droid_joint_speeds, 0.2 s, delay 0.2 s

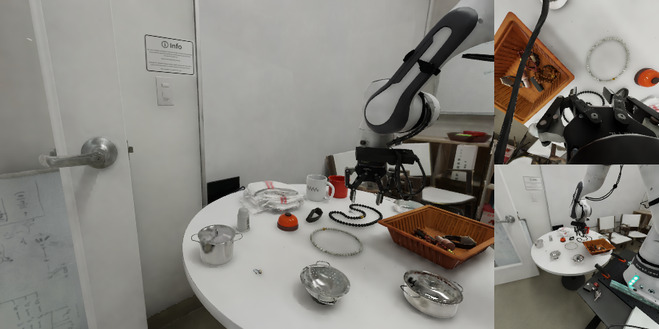R joints 5 36 -16 -114 20 148 42, 594 -124 116, 1 1 -100, 92 40 1, 61. Camera 430 639 403, 61 -75 -25, -78 -63 1

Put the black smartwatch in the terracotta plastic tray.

[0.00, 0.43, -0.07, 0.73, 0.07, -0.33, 0.62, 0.27]
